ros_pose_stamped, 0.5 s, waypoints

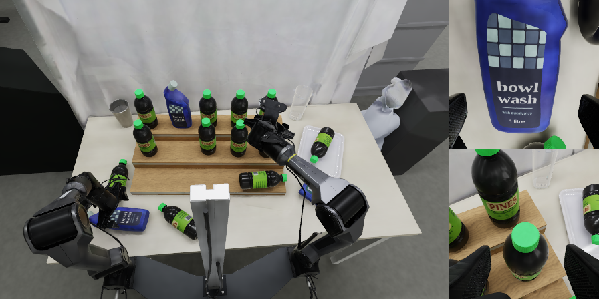R 383 -220 298, 66 -34 -66, -46 -89 0, 64. L 188 331 90, -4 -16 -99, 98 -18 -1, 96. Camera -159 -22 976, 56 -4 -83, -6 -100 0
right_pose: {position: {x: 0.3829, y: -0.2202, z: 0.2980}, orientation: {x: 0.886, y: -0.217, z: 0.399, w: 0.096}}
right_gripper: {position: 0.0636}
left_pose: {position: {x: 0.1880, y: 0.3310, z: 0.0896}, orientation: {x: 0.764, y: 0.640, z: -0.067, w: 0.049}}
left_gripper: {position: 0.0958}

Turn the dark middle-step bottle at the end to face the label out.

right_pose: {position: {x: 0.3897, y: -0.2173, z: 0.2900}, orientation: {x: 0.890, y: -0.204, z: 0.398, w: 0.090}}
right_gripper: {position: 0.0624}
left_pose: {position: {x: 0.1880, y: 0.3310, z: 0.0896}, orientation: {x: 0.764, y: 0.639, z: -0.068, w: 0.049}}
left_gripper: {position: 0.0968}
